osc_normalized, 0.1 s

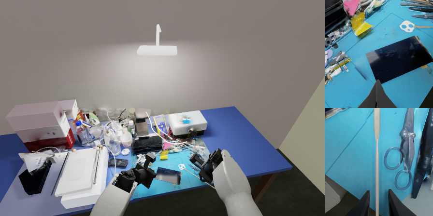R 620 -138 23, 16 19 -97, 79 -61 1, 23. L 612 121 79, 61 -44 -66, -58 -81 0, 0. Base. Camera 155 60 807, 81 2 -59, 2 -100 -1

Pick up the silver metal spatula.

[-0.001, 0.002, -0.022, 0.000, 0.000, 0.000, 0.47, 0.037, -0.031, -0.045, 0.001, 0.008, -0.007, 1.00, 0.000, 0.000, 0.000]
